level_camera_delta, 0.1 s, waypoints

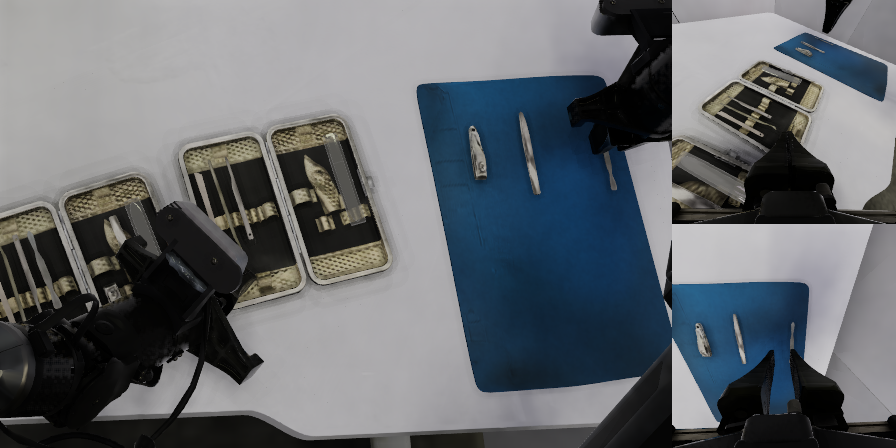R 450 805 406, 1 100 1, 99 -1 16, 20. L 106 834 248, 61 61 50, 69 -11 -71, 0. Camera 851, 21 92 34, 97 -22 0

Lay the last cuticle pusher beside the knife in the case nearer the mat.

R512502502500499501499 L496506498498499502500
